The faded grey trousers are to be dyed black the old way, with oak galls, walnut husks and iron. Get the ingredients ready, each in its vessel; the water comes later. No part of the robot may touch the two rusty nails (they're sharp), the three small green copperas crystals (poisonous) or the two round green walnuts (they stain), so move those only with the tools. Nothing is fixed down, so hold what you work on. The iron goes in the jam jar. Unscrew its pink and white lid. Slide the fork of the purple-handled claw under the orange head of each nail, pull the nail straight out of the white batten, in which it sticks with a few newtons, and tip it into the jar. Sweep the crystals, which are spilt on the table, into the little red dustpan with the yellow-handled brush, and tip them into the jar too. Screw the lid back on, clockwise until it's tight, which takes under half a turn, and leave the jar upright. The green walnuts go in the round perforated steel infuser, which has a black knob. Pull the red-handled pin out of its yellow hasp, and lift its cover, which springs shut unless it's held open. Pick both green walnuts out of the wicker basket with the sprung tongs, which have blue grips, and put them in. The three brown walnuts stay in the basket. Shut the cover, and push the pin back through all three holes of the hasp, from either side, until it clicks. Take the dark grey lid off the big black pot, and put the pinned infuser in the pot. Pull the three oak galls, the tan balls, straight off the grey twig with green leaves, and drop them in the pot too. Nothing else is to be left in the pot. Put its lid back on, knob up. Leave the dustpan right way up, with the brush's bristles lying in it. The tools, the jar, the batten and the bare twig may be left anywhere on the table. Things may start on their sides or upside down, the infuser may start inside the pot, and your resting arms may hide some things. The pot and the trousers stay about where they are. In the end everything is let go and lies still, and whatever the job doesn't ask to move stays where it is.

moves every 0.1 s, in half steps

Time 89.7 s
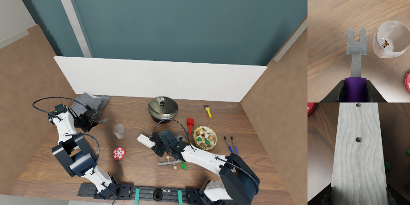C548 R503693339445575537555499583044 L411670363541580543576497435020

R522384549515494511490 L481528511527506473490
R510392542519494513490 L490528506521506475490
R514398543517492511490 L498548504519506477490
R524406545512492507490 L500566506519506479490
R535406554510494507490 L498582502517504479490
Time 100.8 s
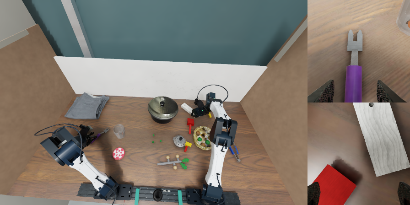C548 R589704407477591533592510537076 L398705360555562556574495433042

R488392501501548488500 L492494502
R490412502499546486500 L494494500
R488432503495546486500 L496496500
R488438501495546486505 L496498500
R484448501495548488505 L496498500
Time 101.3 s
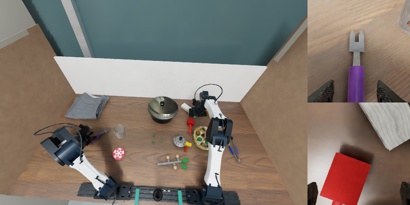C548 R586703401493598520599505512080 L398705361554562556574496433042

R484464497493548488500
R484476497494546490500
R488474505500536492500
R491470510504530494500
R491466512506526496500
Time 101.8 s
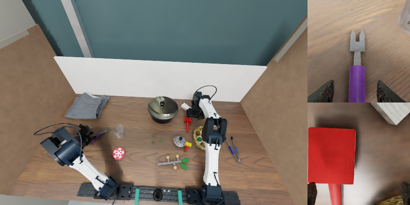C548 R583706396503600508599497490081 L398705361554562557574496433042

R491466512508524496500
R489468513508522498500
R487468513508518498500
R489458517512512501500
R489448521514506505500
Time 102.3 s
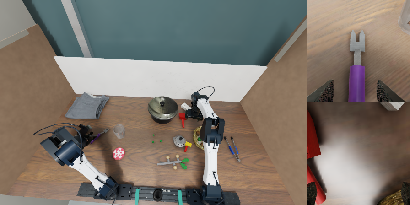C548 R582708394506600503598494481081 L398705361554562557574496433042

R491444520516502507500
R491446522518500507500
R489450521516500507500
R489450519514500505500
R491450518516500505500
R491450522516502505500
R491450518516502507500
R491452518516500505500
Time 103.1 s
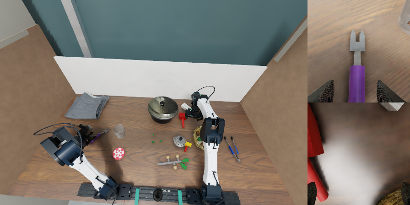C548 R582707395505600503598496480081 L398705361554562557574496433042

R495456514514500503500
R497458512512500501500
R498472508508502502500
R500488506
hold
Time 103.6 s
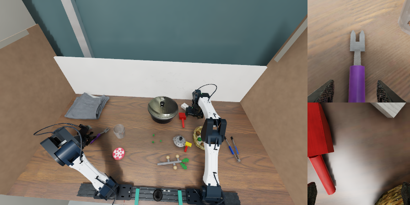C548 R581701396504600509598498480081 L398705361554562557574496433042

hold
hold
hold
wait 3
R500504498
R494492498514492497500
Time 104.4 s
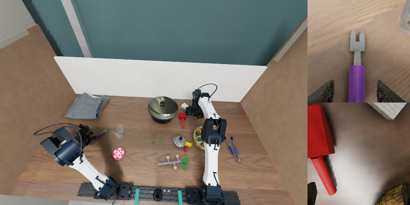C548 R581701398504599512598499479081 L397705361554562556574496433042

R488480499528484495500
R479480485530480496500
R469484482532476496500
R465504480532474496495
R465520476528474497495
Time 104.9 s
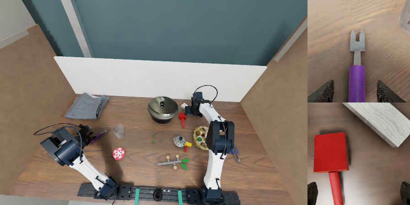C548 R578696401503590543599502489078 L397705361554562556574496433042

R467524474528474495494
R467520476530474494500
R467518476530474494500
R467518478530474493500
R469522478530474493500
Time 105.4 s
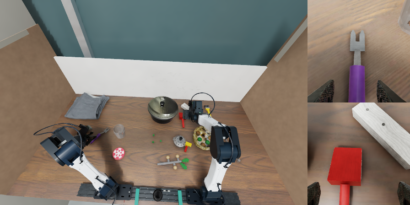C548 R572695403498572569600500502074 L397705361554562556574496433042

R471526477526476493500
R475528475516480493500
R485530479502488494500
R493528484494496496500
R499528490494500496500
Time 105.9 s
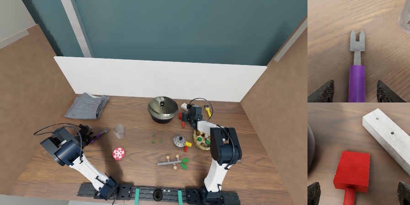C548 R570696402495564577600498509074 L397705361554562556574496433042

R502530492494502496500
R500530492492502496500
R500530492492500498500
R500530492492500498500
R500530492492500498500
R500530492492500498500
R500530492492500498500
R500528492494500498500
R500526492494500498500
R500518492
R500514494
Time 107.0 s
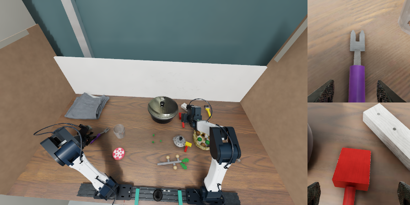C548 R569699402495565576600498509074 L397705361554562556574496433042

R500510494
R500510494
R500508494
R502506496
hold
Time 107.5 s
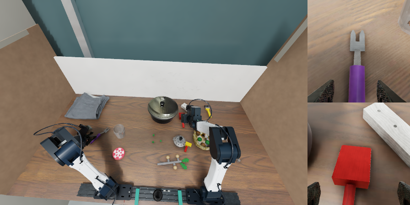C548 R569700401495566575600498509074 L397705361554562556574496433042

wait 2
R500530500498502498500
R498560502496504498500
R498566502494504498500
R493548514498502498500
R492516532510502499500
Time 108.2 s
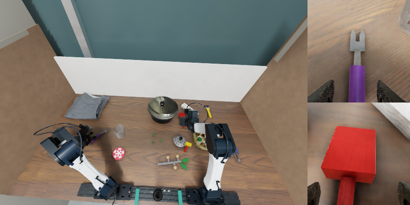C548 R569712401497569572600496508074 L397705361554562556574496433042

R490506541512500501500
R490502541508500504500
R492498542508500504500
R490494547510500503500
R490492545510500503500
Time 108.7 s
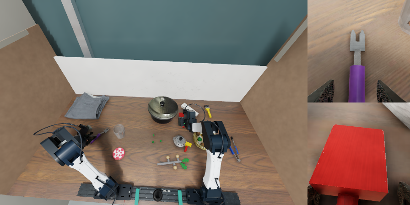C548 R568717406497568573600496508074 L397705361554562556574496433042

R490492541508500504500
R494496532506500502500
R493486520506500502500
R495474510508500502500
R494476508506500502500
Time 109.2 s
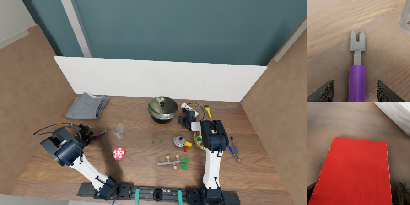C548 R567717409496567574600496509074 L397705361554562556574496433042

R496476508506500502500
R496476508506500502500
R496476508506500502500
R496476508506500502500
R496476508506500502500
R498476508506500502500
R498478508506500502500
R498478508506500502500
R498478506506500502500
R498482506
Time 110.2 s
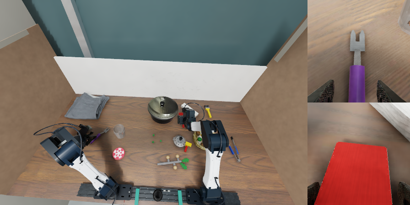C548 R567715409496566575600496508074 L397705361554562556574496433042

R498488502
hold
hold
hold
R500502500500500500468
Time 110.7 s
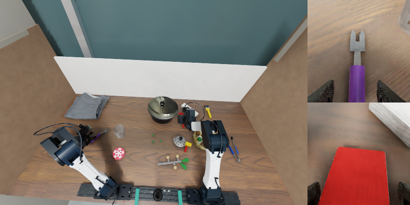C548 R567714410496565576600497508066 L397705361554562556574496433042

R500502500500500500468
R500502498498500500485
R500502498498500500488
R500502498498500500488
R500502498500500500488
R517466477498500502490 L530458500495498488500
R534430454498498504490 L558418501493496478500
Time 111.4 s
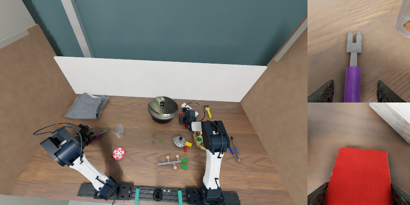C548 R567713406495567574600497509055 L399702360555562555575492434042

R534380466506498504490 L572382500493492474500
R534348492514500503490 L580374502493492470500
R512346501512498503490 L586378496490490466500
R492354506508496504490 L582382496488490467500
R491346512510498503490 L582384496490490464500
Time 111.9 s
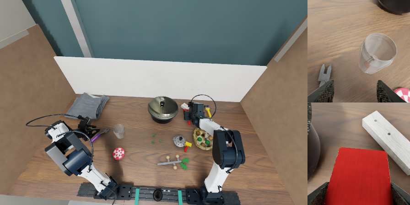C548 R570688400494567574600500508055 L414675357562557554576476439042

R495338514512500505490 L584384498490490464500
R491352510515502513490 L584414496490490462500
R482370505515502519490 L586444496488490461500
R478394497511502523490 L586470490484490459500
R473434485507504530490 L593494483480490455500
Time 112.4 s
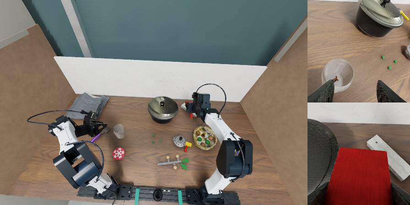C548 R568664399490563577599508506055 L430660354568548555573460445042

R469462478508506536490 L593502483480488455500
R473484473504504536490 L583504486478490457500
R472504467500506540490 L581504484476490455505
R470508467502510544490 L581510484474490455505
R468504462502512548490 L585512480472490455500
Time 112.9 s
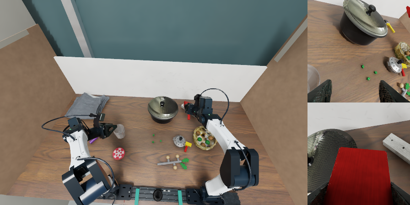C548 R563662392481555581595530502055 L446659351572539557568446451046

R468500460503512552490 L583512478470490455500
R468500460505514552490 L573518480466488458500
R470504461503514552490 L567524483464486460500
R474508461501516552490 L563528485462486462500
R480508463501518552490 L561530485460486462500
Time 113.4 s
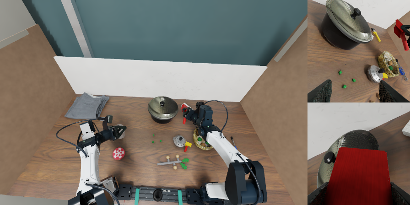C548 R557662383473542587581558497055 L460659349575530559560433457046

R480506463503520552490 L559532487462484464500
R478506463503520552490 L558534489462480464500
R480508465501520550490 L562534489460480462500
R486510467501520550490 L564536491458478460500
R488508469500522548490 L570536492458478460500
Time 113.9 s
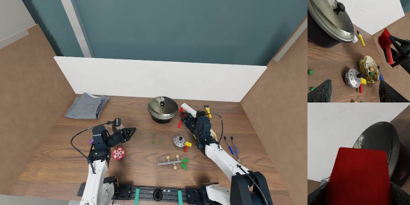C548 R551662374469528591558582495055 L475658345578520559548420464046

R491508470500522548490 L570536494458474460500
R497508480500518536490 L548536502462474468500
R501508482500520536490 L544538506464472468500
R499506480502520536490 L550536507468472470500
R499506482502518532490 L542536506471476475500
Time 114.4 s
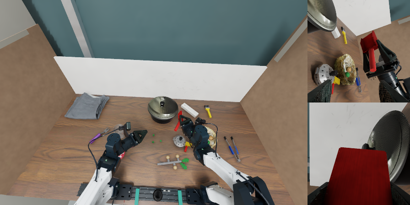C548 R547662368470517594537593494055 L490658341580511559532408475046

R499506482502518532490 L540538508469472476500
R497506478502518536490 L550540507471472475500
R497506482502516530490 L542542508475474479500
R499512484500518530490 L539542514473472481500
R499514484500518530490 L543530512477472479500
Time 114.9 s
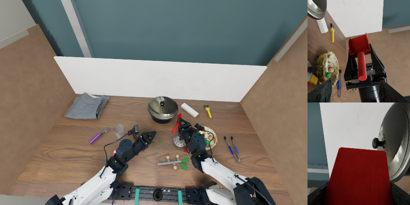C548 R543662362473507596514599497055 L505658338577502563514402487046

R499520484497518528490 L548520508479474477500
R504514496497514518490 L540522508481476481500
R506508506497510510490 L531516510485478485500
R504504510498506502490 L525512511489482489500
R501502510 L522506509492484490500
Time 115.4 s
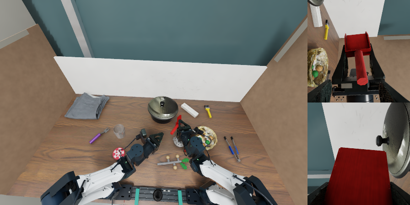C548 R542662360477504597503600497055 L515661337573499568503400496046

R499500510 L522500509494488492500
R497498510500502498490 L520500507496490492500
R497496510 L518500507498490494500
R497496512502502498490 L518504505496492496500
R497494512 L520504503496492496500
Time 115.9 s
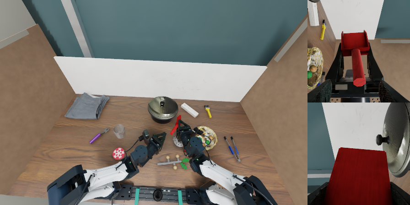C548 R541662360476504597503600497055 L518660336571497570499400497046

R497492512502500498490 L520500503498494494500
R497494512 L514502503498494496500
R497494512 L508506506
R497494512 L506506506
R497494512 L506504504
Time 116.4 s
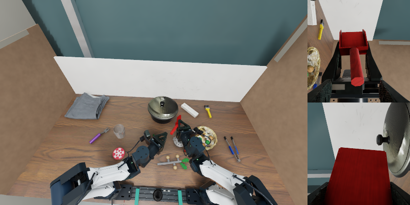C548 R541662360476504597503600497055 L520660336570496571497400498046

R499494512 L506504504
R499494510 L508504504
R498496506 L506504504
R498496502 L502504502
hold
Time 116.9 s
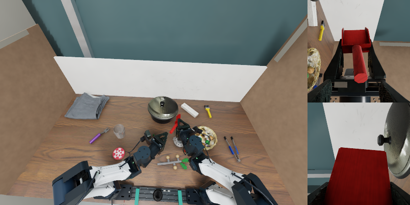C548 R541661361476504597503600497055 L520660337569497572497400498046

hold
hold
hold
L517498517492504504500
L534498534486506509500
L531496528488508505500
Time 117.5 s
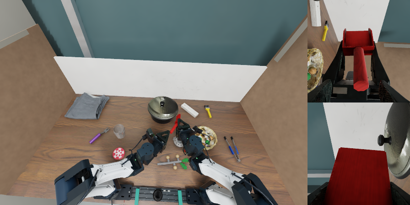C548 R541661361476503597504600497055 L524660340569502572500400502046

L525496529494506502500
L523502527494504502500
L519506523496502504500
L515504521
L515506521
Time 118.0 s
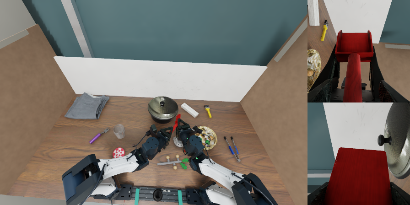C548 R541661361476503597504600497055 L528659345569504572500400504046

L515506523
L509504516
L509502512
L511500511
L513502513
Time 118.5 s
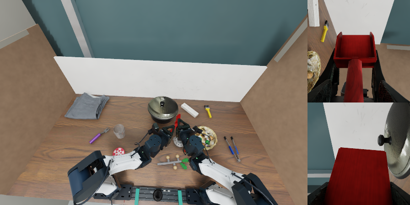C548 R541661361476503597504600497055 L531659347569504572501400505046

L513502513500502500500
L511502513
L506502510
L502502506
L498500504
